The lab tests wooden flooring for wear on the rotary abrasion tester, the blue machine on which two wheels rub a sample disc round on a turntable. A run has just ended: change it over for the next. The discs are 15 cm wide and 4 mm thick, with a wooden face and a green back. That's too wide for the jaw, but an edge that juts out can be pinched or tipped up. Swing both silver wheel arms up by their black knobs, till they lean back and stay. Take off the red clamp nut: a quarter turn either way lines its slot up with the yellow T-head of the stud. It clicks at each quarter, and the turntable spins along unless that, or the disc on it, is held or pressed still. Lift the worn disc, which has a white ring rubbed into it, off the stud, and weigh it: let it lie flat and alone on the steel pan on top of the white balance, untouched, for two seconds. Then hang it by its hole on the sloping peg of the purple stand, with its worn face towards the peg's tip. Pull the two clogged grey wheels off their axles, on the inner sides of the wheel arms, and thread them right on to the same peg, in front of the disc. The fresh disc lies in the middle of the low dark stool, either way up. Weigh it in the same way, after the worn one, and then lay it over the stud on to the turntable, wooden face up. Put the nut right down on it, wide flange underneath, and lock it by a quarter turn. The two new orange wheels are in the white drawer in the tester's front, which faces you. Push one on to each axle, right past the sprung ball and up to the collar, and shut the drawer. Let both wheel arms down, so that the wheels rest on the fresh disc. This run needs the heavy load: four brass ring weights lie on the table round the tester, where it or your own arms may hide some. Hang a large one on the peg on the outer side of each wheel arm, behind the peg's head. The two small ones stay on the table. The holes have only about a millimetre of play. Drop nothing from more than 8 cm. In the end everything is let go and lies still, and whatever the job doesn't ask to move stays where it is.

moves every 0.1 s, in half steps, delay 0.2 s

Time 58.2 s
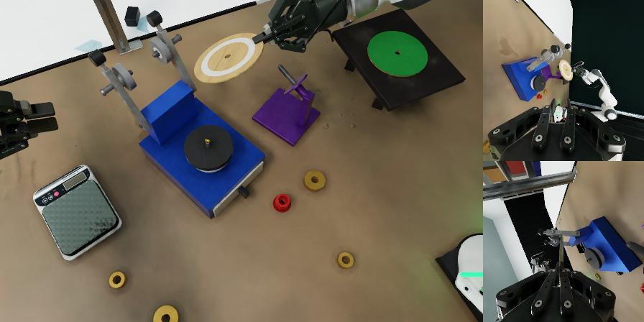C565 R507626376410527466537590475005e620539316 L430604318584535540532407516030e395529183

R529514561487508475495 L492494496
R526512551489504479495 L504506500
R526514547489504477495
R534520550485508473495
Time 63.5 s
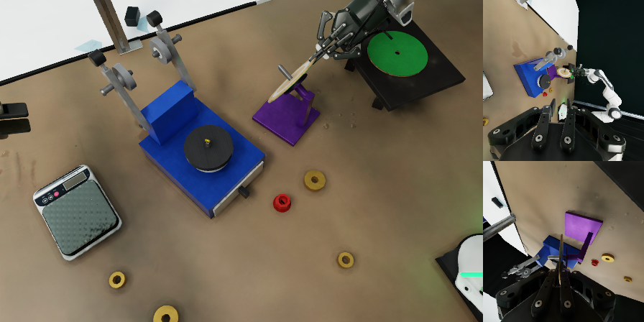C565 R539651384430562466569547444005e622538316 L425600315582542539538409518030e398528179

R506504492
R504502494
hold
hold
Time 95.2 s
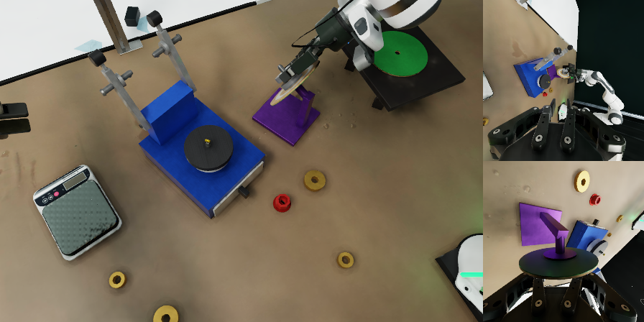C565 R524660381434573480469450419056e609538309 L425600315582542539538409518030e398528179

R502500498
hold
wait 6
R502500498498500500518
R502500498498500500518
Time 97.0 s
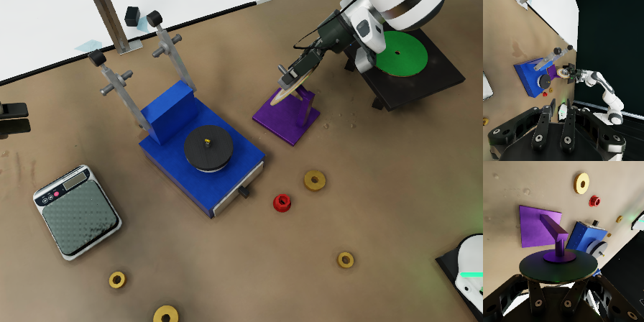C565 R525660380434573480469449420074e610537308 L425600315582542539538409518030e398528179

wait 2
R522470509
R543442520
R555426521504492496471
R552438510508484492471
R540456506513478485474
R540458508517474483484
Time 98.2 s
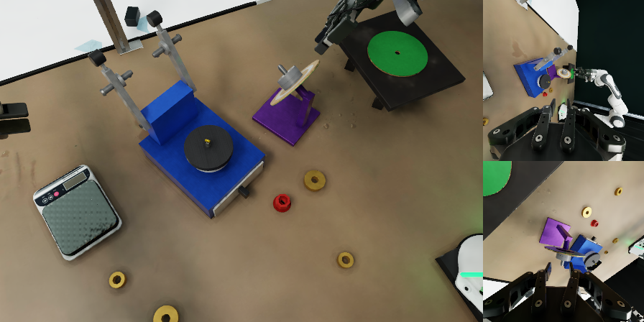C565 R543641386451584478483466408045e619532301 L425600315582542539538409518030e398528179

R561510515517472483500
R561508515517472483500
R561510515517474483500
R559514513517474483500
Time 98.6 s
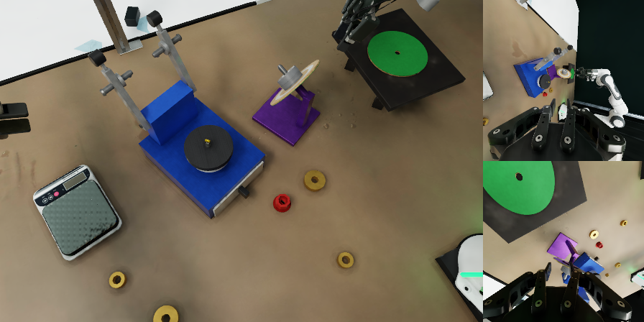C565 R555643390467592480499479402045e620532300 L425600315582542539538409518030e398528179

R553524512517474483500
R550530510517474483500
R540536508517476485500
R530536507515480489500
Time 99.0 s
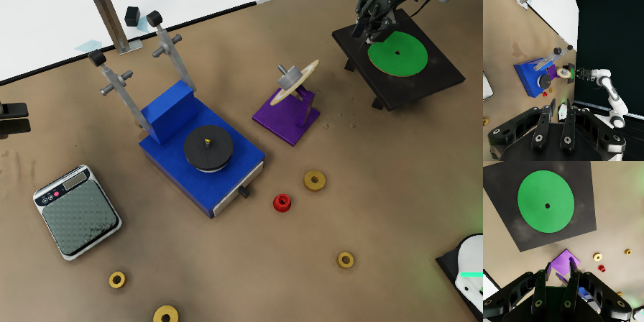C565 R567646393483598487517489402045e621532300 L425600315582542539538409518030e398528179

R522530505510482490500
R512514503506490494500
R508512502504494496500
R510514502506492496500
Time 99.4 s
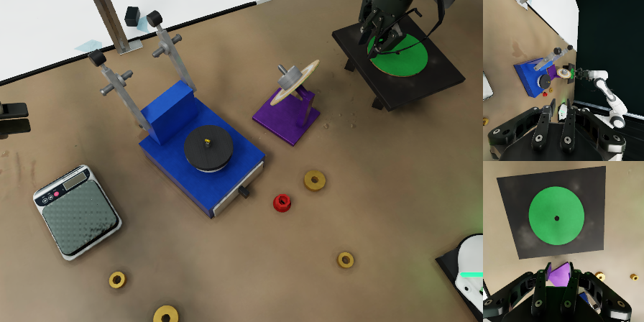C565 R573653394493600494530496405045e621532300 L425600315582542539538409518030e398528179

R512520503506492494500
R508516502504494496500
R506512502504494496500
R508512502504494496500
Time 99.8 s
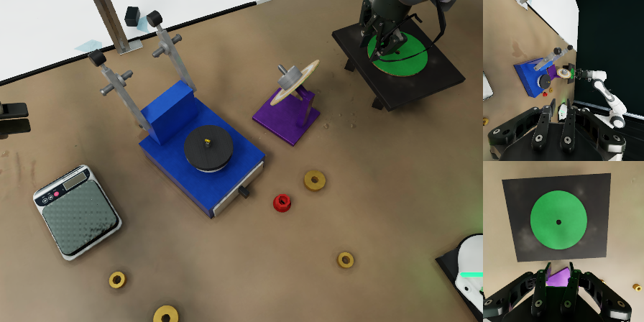C565 R575656395497600497535498406045e620532300 L425600315582542539538409518030e398528179

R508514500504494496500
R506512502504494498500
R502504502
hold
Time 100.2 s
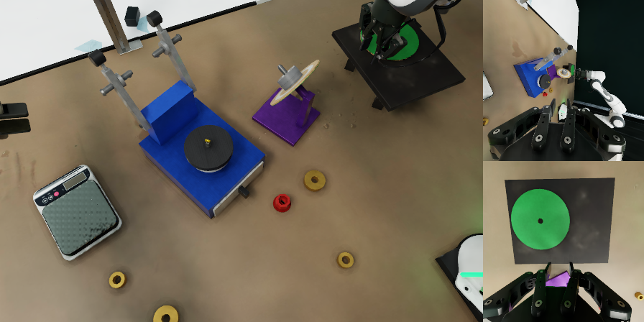C565 R577659395500600499539499408045e620532300 L425600315582542539538409518030e398528179

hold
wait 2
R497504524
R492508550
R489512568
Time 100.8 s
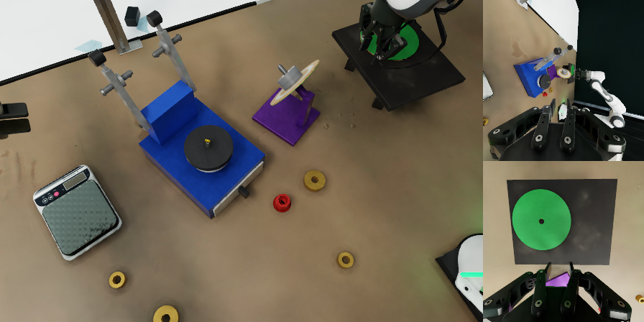C565 R577659396500600500540500408045e619533301 L425600315582542539538409518030e398528179

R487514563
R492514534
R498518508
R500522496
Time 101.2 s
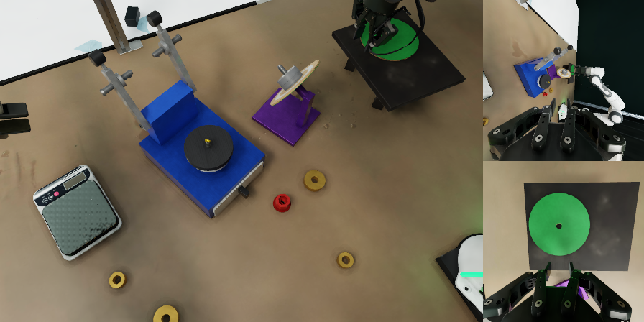C565 R575661408500600500540500408045e614537309 L425600315582542539538409518030e398528179

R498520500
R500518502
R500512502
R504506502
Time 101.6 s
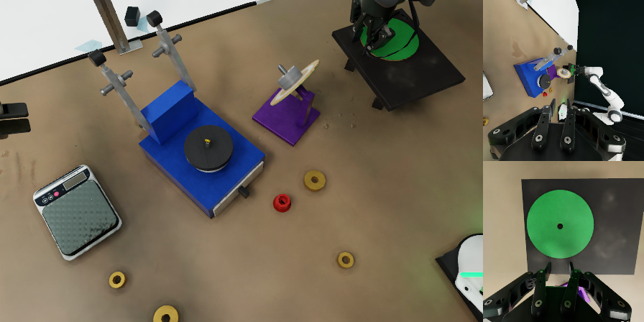C565 R575665408500600500540500408045e613538311 L425600315582542539538409518030e398528179

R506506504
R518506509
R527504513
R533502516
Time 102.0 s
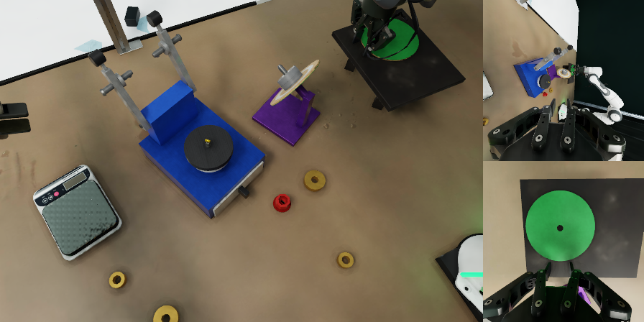C565 R577666409500600500540500408045e613538312 L425600315582542539538409518030e398528179

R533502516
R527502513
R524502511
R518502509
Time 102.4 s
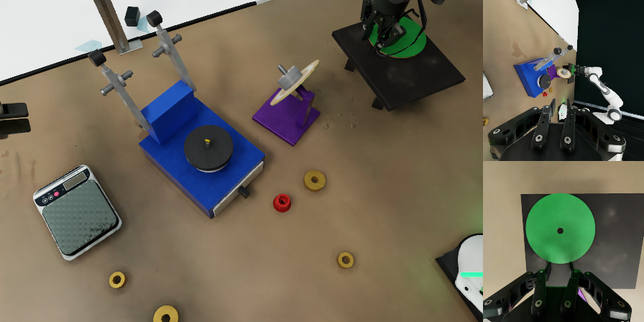C565 R583666412500600500540500408045e614538313 L425600315582542539538409518030e398528179

R510502504
R508502504
R510504504
R514504507
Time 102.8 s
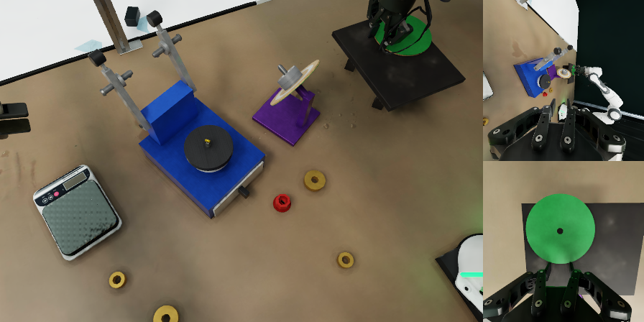C565 R587666413500600500540500408045e615538313 L425600315582542539538409518030e398528179

R514504507
R512502507
R506502504
hold
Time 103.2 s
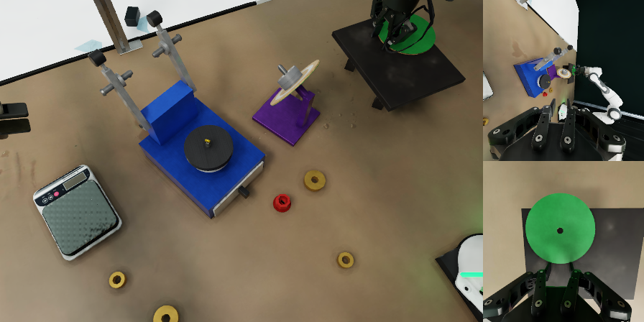C565 R590666414500600500540500408045e616539314 L425600315582542539538409518030e398528179

hold
hold
hold
hold
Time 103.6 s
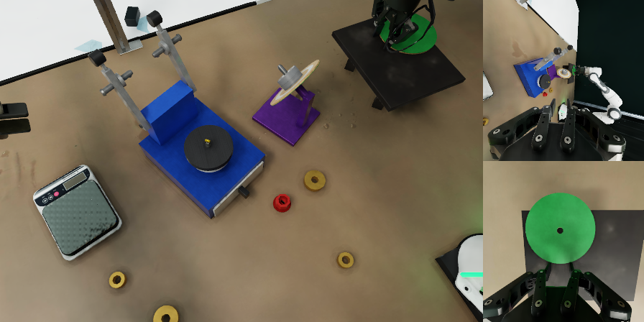C565 R590666415500600500540500408045e616539314 L425600315582542539538409518030e398528179

hold
R498476500498502502500
R498452498496504502500
R510456500486512507484
R524482501475520511484
R533504514471522513487
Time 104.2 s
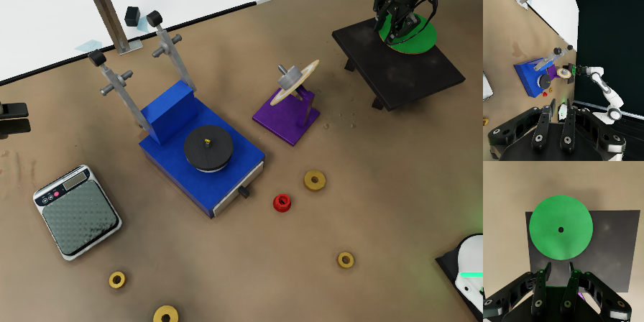C565 R590661415498600497537498407044e617539314 L425600315582542539538409518030e398528179

R527502515473522513500
R522492509473522513500
R528492507471522513500
R530496511471522515500
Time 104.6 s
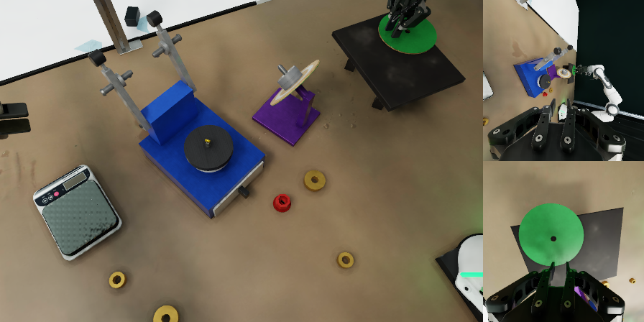C565 R596660416487597479522482404029e619543322 L425600315582542539538409518030e398528179

R527498513473524515500
R528496511473524513500
R528492509471522513500
R528494511471522513500
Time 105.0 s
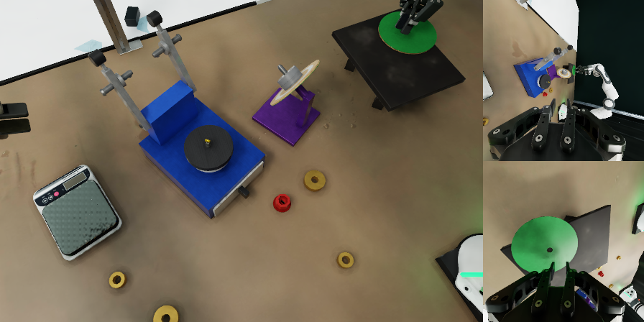C565 R602659418471588463508464407029e622551332 L425600315582542539538409518030e398528179

R527496513473522513500
R527496513473522513500
R526492511471522513500
R527494513471522513500
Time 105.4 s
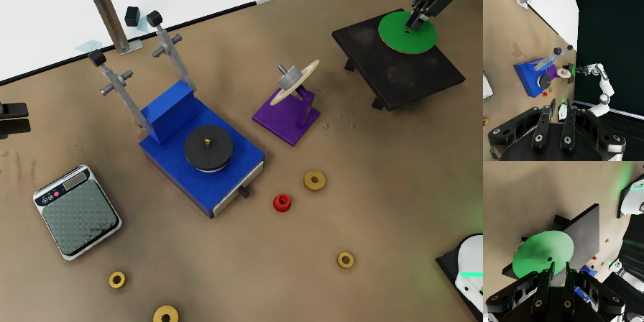C565 R608659419456576452497446416029e629561342 L425600315582542539538409518030e398528179

R527494513473524513500
R527494513473524513500
R528492511471522513500
R527494513471522513500
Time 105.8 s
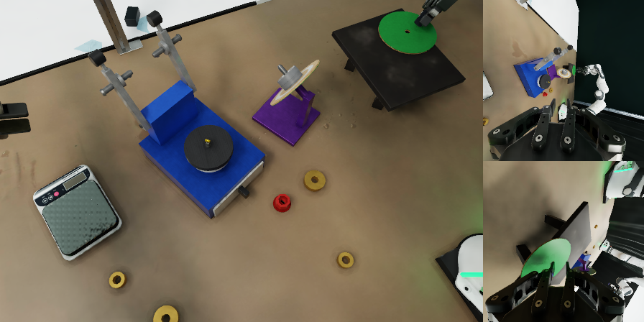C565 R614658421440560447490429430029e638574349 L425600315582542539538409518030e398528179

R527496513473522513500
R528494511473522513500
R526492511471522513500
R525496513471522513500
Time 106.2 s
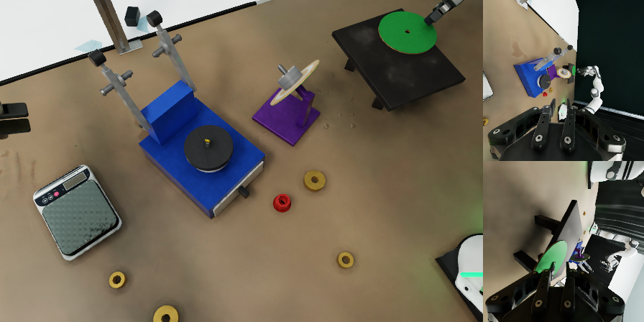C565 R620657423425542448488415448029e649587353 L425600315582542539538409518030e398528179

R527498513473524513500
R527494513473524513500
R527492513471522513500
R524494511473520511500
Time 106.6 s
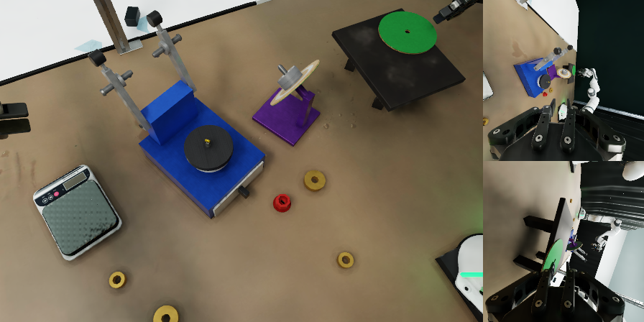C565 R626656426413524456490405469029e659598353 L425600315582542539538409518030e398528179

R520498509480516509500e520514495
R514496507484514507500
R504498504490508502500
R506502504490506502500
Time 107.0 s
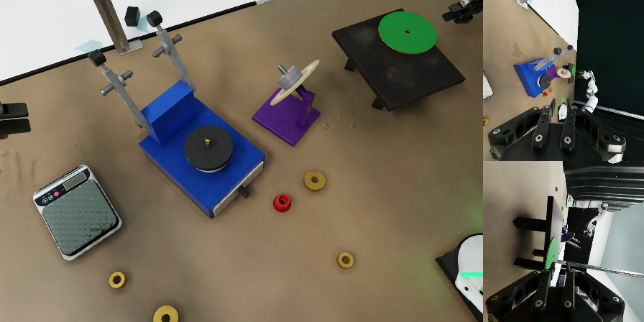C565 R631655428407509466495401487029e665603351 L425600315582542539538409518030e398528179

R508498506488508503500
R514498507488512505500
R516500503488512505500
R508498504490508504500
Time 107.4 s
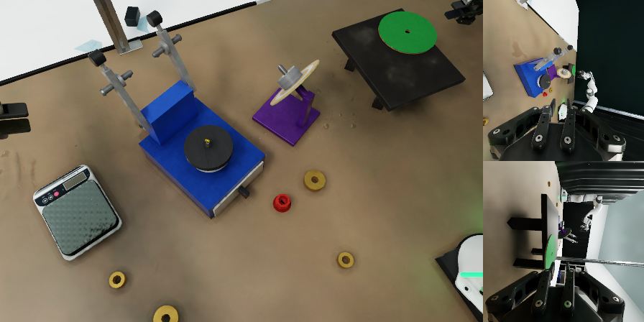C565 R633655429404504471498400495029e666603351 L425600315582542539538409518030e398528179

R498498504494504502500
R496502502
hold
hold
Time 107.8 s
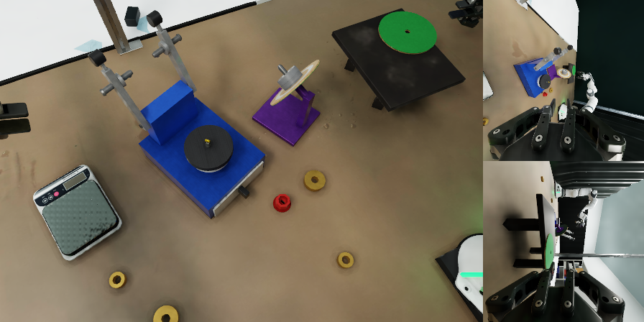C565 R635654429403499475501400500029e668602350 L425600315582542539538409518030e398528179

hold
hold
hold
hold
hold
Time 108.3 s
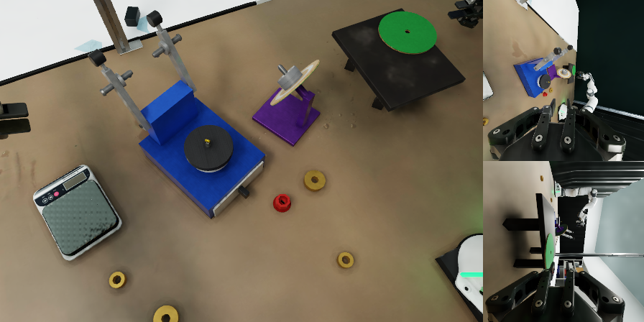C565 R635654429403500476500400500029e668602350 L425600315582542539538409518030e398528179

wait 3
R492522498
R484544495
R478558495
R484550495
R492530498
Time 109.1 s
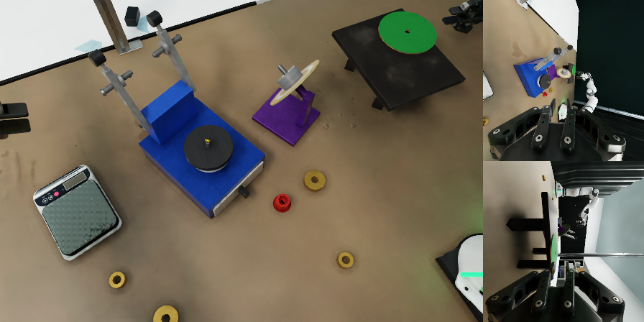C565 R632660429403500476500400501029e667603350 L425600315582542539538409518030e398528179

R488510497
R480500497
R482500497
R486500495
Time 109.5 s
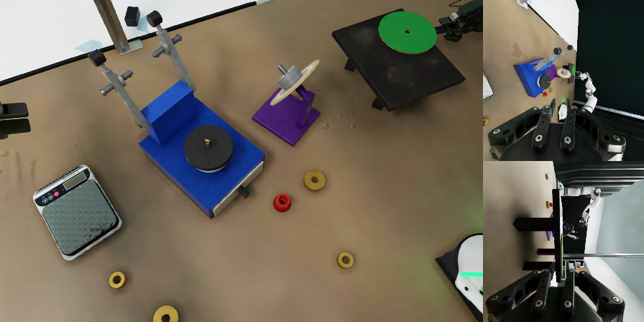C565 R629666428403500476500400501029e666606351 L425600315582542539538409518030e398528179

R490500496
R486500495
R486500497
R488500495
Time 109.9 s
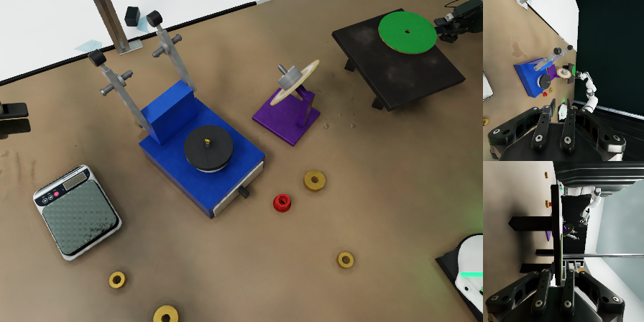C565 R626666427403500476500400501029e664602352 L425600315582542539538409518030e398528179

R490500496
R490500498
R494500500500498500470
R500502500500500500470
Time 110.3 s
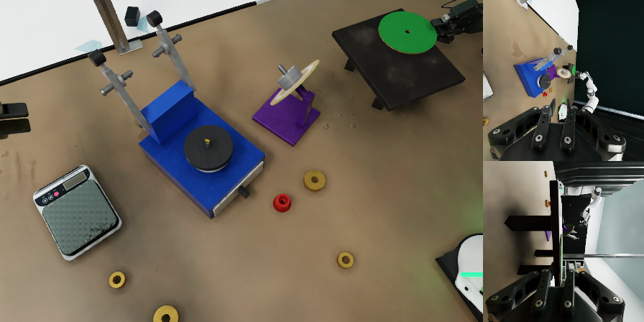C565 R624666426403500476500400500029e663600352 L425600315582542539538409518030e398528179

R502500500500500500474
R502500500500500500484
R500500500500500500493
R500500500500500500495
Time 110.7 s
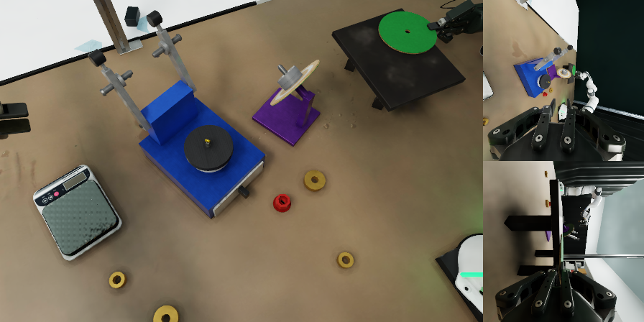C565 R623666426403500475500400501006e662600352 L425600315582542539538409518030e398528179

R500500500500500500495
R500500500500500500495
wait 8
R506474500 L527500513
R510448502504500502495 L555500527
R510442502 L557502531
R488456493510500504495 L551502528
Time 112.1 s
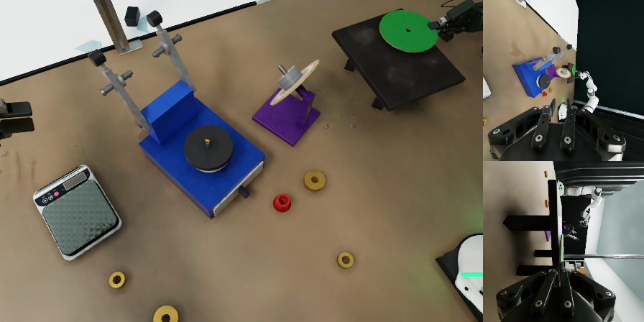C565 R624663426403500475500400500005e662598352 L429600316582542538538409518030e398528180

R465468482520500509495 L549500528
R463472484518500507495 L551500528
R463468486520502505495 L553502530
R461466482526502509495 L553500530
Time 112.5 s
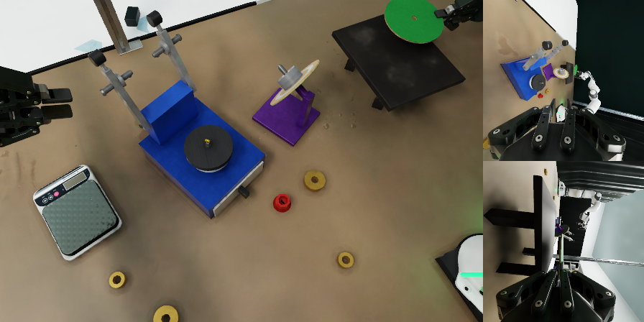C565 R621654425403498475504401490005e661589350 L441600322582542538538409518030e396529184

R461474480522502509495 L551500528
R459474482522500507495 L551502528
R459468484526500509495 L553502528
R463470484522502507495 L551502528
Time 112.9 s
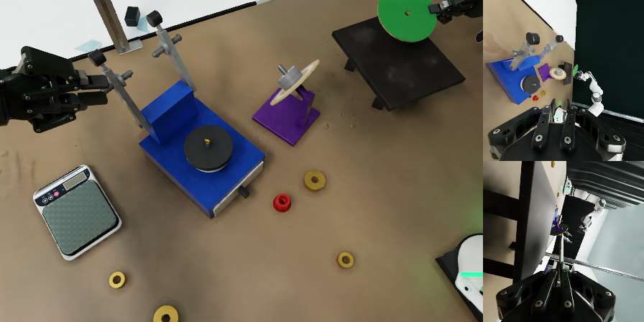C565 R613647421403497475510404473005e657579348 L452600327582542539538409518030e394530189

R459470482524502509495 L523502515
R453464478530502511495
R463474484520500507495 L496500500
R461472484520502507495
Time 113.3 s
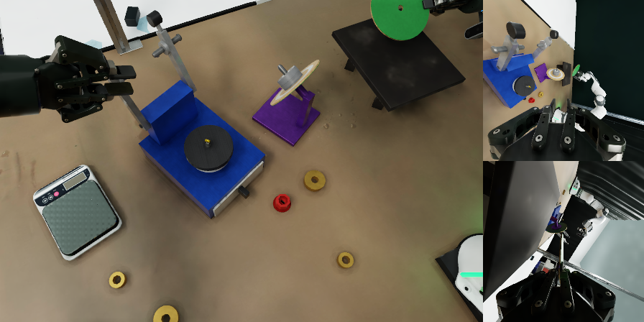C565 R605640418404495474517412455005e654571346 L459601331582542539538409518030e393532194

R457464482530502511495
R463474482520500509495
R461472484520500505495
R459466484528502511495
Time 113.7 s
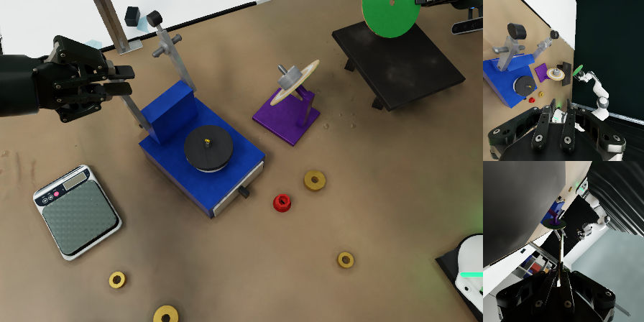C565 R596634414404493473522423440005e651564342 L459601331582542539538409518030e393532194

R465474482520502507495
R461474482520502507495
R457466482530500511495
R463472482520500507495
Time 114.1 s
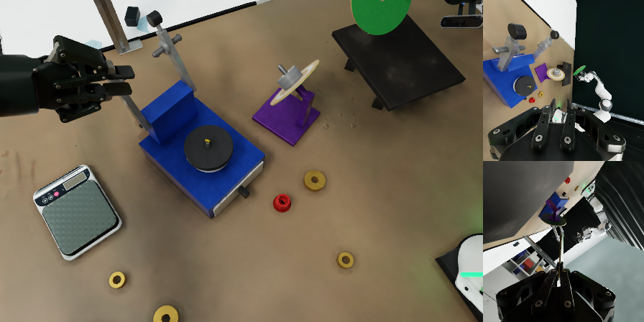C565 R588628411404493472526436428005e648558339 L459601331582542539538409518030e393532194

R461472484520502505495
R457464482528502511495
R463474482520500509495
R459474486522500507495
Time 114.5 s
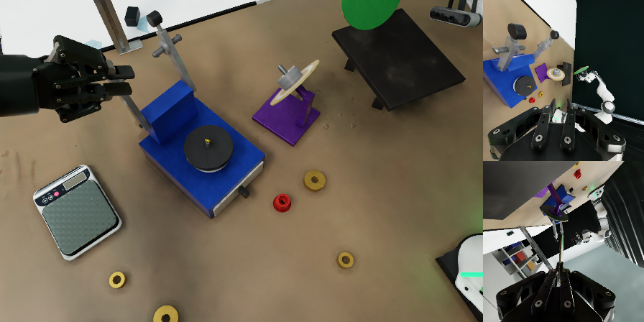C565 R580621408405491471530452417005e645554335 L459601331582542539538409518030e393532194

R459466484530502511495
R465472482520502507495
R461472482520502505495
R459466482528502511495
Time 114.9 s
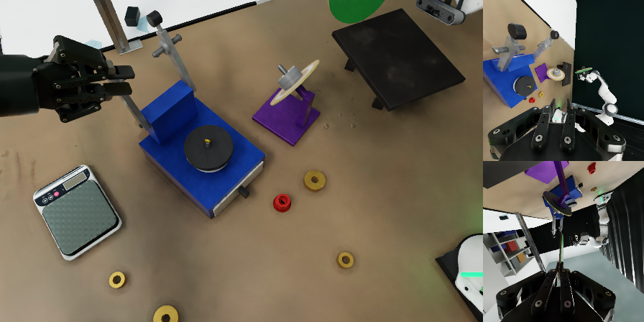C565 R571614404406490469533470410005e642550332 L459601331582542539538409518030e393532194

R463472484520500509496
R459474484520500507496
R459468482530502511496
R465474482520500507496
